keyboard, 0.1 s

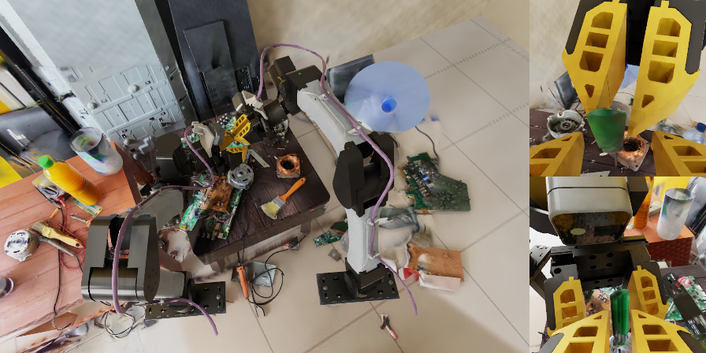R -78 602 444, -87 40 -29, -31 1 95, 10. L -78 635 440, 85 7 52, 53 -11 -84, 43. Camera 843, -1 88 47, 100 2 0

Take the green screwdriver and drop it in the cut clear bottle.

R> x10
